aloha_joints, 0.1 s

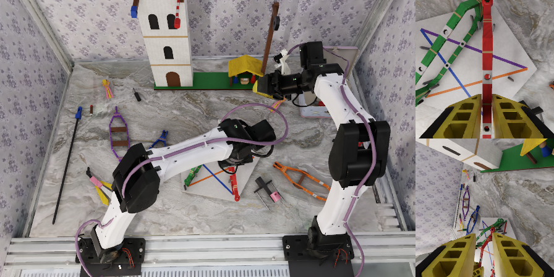R joints 3 109 92 -44 -53 12, 435 -147 201, 25 81 -53, 23 -58 -78, 18. L joints -63 122 106 -67 -18 -69, 253 -57 103, 33 4 -94, 15 -99 1, 10. Camera -152 2 953, 49 1 -87, -1 -100 -2
[-1.101, 2.122, 1.847, -1.172, -0.310, -1.200, 0.10, 0.050, 1.896, 1.604, -0.765, -0.923, 0.216, 0.20]

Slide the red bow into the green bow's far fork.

[-1.101, 2.104, 1.868, -1.177, -0.336, -1.150, 0.00, 0.050, 1.896, 1.604, -0.765, -0.923, 0.216, 0.19]
